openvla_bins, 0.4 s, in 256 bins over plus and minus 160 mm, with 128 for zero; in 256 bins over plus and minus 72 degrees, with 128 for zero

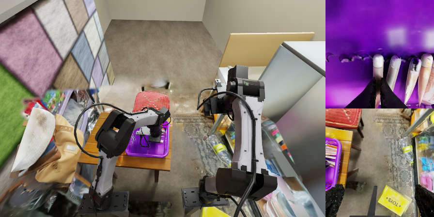R 231 9 652, -3 25 97, 100 -2 4, 94. L -42 193 888, -2 65 76, 14 -75 65, 7. Camera 810, 1 -64 -76

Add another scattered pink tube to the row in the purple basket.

128 128 128 128 128 128 255 130 126 131 128 128 128 6
